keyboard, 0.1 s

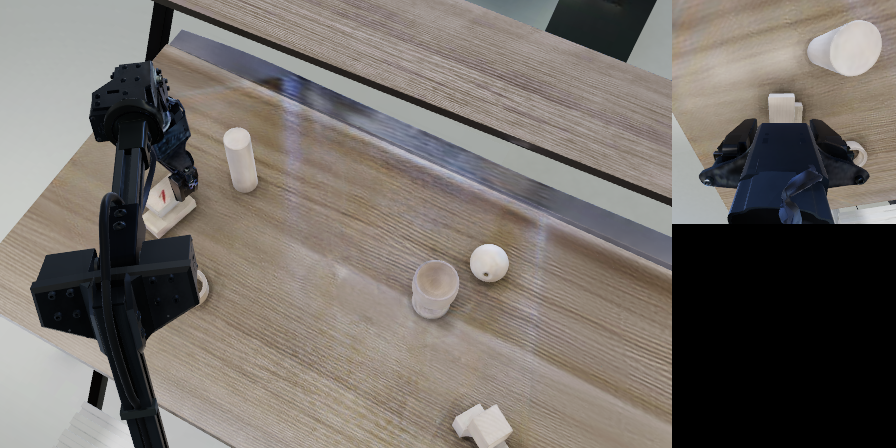R -189 746 470, 0 100 0, 74 0 -67, 55. Camera 810, 0 88 48, 100 0 0

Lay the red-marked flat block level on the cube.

-
